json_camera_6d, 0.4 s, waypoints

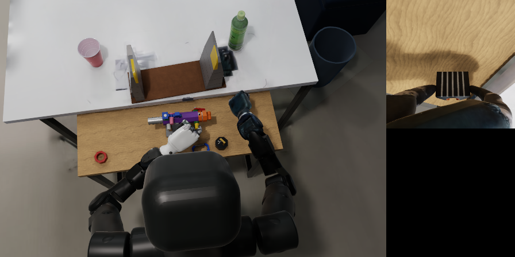R 200 -85 1303, 28 14 95, -55 -79 28, 43, tips -19 91 158, -25 154 173, -25 101 110, -42 106 103, -57 111 98. L 16 -6 1224, 42 -53 74, 77 -23 -60, 15, tips 6 97 163, 3 129 176, 26 102 112, 42 102 104, 58 110 101. Camera 1219, -1 -33 -95
{"right": {"position": [0.200, -0.085, 1.303], "rotation": [-0.787, 0.600, 0.140, -0.551, -0.787, 0.278], "gripper": 0.043, "thumb": [-0.019, 0.091, 0.158], "index": [-0.025, 0.154, 0.173], "middle": [-0.025, 0.101, 0.110], "ring": [-0.042, 0.106, 0.103], "little": [-0.057, 0.111, 0.098]}, "left": {"position": [0.016, -0.006, 1.224], "rotation": [-0.488, -0.818, -0.305, 0.766, -0.233, -0.599], "gripper": 0.015, "thumb": [0.006, 0.097, 0.163], "index": [0.003, 0.129, 0.176], "middle": [0.026, 0.102, 0.112], "ring": [0.042, 0.102, 0.104], "little": [0.058, 0.110, 0.101]}}

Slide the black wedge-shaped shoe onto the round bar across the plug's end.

{"right": {"position": [0.177, -0.043, 1.259], "rotation": [-0.636, 0.722, -0.271, -0.766, -0.635, 0.107], "gripper": 0.000, "thumb": [-0.019, 0.091, 0.158], "index": [-0.025, 0.155, 0.173], "middle": [-0.025, 0.101, 0.110], "ring": [-0.042, 0.106, 0.103], "little": [-0.057, 0.111, 0.098]}, "left": {"position": [0.016, -0.006, 1.224], "rotation": [-0.488, -0.818, -0.307, 0.766, -0.232, -0.600], "gripper": 0.000, "thumb": [0.007, 0.096, 0.164], "index": [0.003, 0.128, 0.176], "middle": [0.026, 0.102, 0.112], "ring": [0.042, 0.102, 0.104], "little": [0.058, 0.110, 0.101]}}
